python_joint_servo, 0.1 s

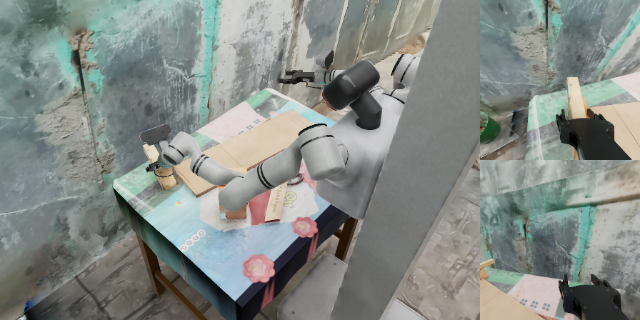R joints 10 115 -56 -86 -110 -51 122, 516 -329 184, 93 25 -27, 25 -97 -2, 64. L joints -39 -104 61 59 144 64 -151, 564 309 84, 65 -17 -74, -26 -97 0, 64. Camera -319 825 1040, 50 -53 -69, -72 -69 0
right.servo_j([0.167, 2.013, -0.974, -1.508, -1.919, -0.895, 2.128])
right.gripper.move(0.064)
left.servo_j([-0.675, -1.809, 1.061, 1.026, 2.517, 1.112, -2.641])
left.gripper.move(0.064)

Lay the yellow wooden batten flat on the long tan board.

left.servo_j([-0.682, -1.812, 1.061, 1.001, 2.514, 1.093, -2.630])
left.gripper.move(0.061)
